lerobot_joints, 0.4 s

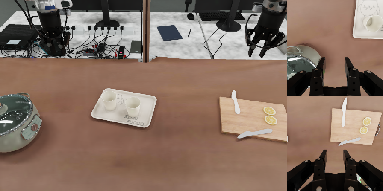R joints 7 -3 3 -103 4 98 14, 520 -419 387, -7 4 -100, -9 -100 -4, 40. L joints -8 13 -8 -90 1 96 -4, 576 380 348, -12 1 -99, -20 -98 1, 40. Camera -208 6 874, 71 1 -71, 2 -100 0
{"right_j1.pos": 6.7, "right_j2.pos": -2.9, "right_j3.pos": 2.6, "right_j4.pos": -103.4, "right_j5.pos": 3.6, "right_j6.pos": 97.5, "right_j7.pos": 14.1, "right_grip.pos": 45, "left_j1.pos": -8.2, "left_j2.pos": 12.6, "left_j3.pos": -7.6, "left_j4.pos": -90.5, "left_j5.pos": 0.9, "left_j6.pos": 95.8, "left_j7.pos": -4.1, "left_grip.pos": 45}

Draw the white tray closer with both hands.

{"right_j1.pos": 11.7, "right_j2.pos": 8.1, "right_j3.pos": 7.5, "right_j4.pos": -101.4, "right_j5.pos": 7.2, "right_j6.pos": 106.3, "right_j7.pos": 25.3, "right_grip.pos": 46, "left_j1.pos": -11.9, "left_j2.pos": 25.8, "left_j3.pos": -8.4, "left_j4.pos": -81.8, "left_j5.pos": 2.9, "left_j6.pos": 98.9, "left_j7.pos": -8.6, "left_grip.pos": 46}
